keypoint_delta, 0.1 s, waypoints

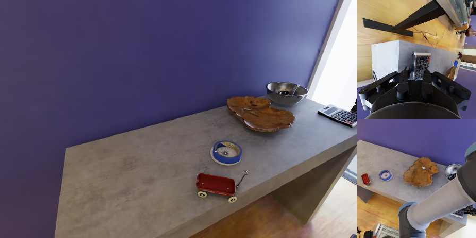R 777 391 678, -58 73 -37, -62 -69 -39, 30. Camera 427, -1 52 85, 100 3 0

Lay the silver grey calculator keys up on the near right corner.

R520473508502501504502510511
